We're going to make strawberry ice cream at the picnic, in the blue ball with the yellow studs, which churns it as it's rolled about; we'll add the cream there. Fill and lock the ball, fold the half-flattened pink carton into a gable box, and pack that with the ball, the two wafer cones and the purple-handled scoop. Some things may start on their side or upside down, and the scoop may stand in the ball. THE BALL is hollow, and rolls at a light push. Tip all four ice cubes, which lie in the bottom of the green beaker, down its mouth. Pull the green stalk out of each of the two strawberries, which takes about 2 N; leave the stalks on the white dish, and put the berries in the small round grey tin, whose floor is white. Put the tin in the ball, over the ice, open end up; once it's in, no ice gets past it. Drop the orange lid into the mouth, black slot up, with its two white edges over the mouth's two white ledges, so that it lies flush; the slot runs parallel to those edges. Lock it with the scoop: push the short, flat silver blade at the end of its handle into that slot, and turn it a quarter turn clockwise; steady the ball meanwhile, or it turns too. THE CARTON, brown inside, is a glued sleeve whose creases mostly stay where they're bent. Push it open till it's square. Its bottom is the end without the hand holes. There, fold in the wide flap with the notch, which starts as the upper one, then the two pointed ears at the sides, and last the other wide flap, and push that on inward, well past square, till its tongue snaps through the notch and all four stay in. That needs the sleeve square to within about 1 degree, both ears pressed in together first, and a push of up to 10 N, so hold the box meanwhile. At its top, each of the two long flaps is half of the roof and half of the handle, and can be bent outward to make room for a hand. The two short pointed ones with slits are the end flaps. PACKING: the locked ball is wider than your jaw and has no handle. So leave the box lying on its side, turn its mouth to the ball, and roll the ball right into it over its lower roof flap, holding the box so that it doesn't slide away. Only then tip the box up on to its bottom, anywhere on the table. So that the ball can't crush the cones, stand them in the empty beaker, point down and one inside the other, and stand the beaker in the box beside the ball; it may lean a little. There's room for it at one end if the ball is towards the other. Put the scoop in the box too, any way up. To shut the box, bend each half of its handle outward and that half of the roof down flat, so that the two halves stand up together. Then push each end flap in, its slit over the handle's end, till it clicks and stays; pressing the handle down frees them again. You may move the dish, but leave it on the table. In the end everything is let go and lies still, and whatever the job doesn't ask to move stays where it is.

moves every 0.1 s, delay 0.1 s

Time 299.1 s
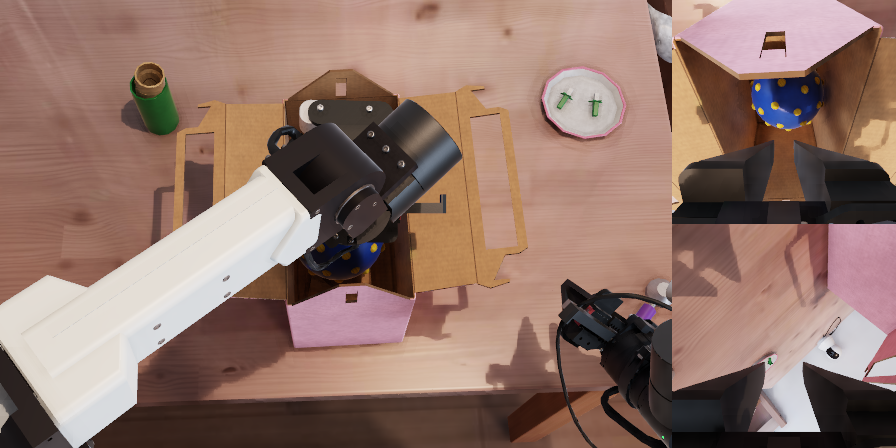C567 R561694309480557579425439525034 L503680324498592539400498499017

R524519493500519480500 L497537498499498503500
R524517492501519480500 L498535499
R524516492501519480500 L498525502499500503500
R524515492502519480500 L498516506499500503500
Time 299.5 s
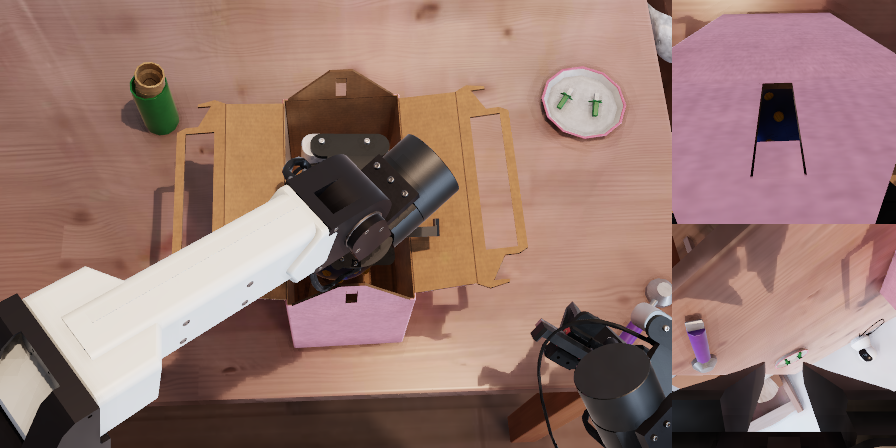C567 R565703305506562579416460538034 L502693322495593536400496496017

R524514492503518481500 L497507513
R522511492504517481500 L496502517
R521510492504517481500 L496502519
R520509493505516481500 L496503518498501503500
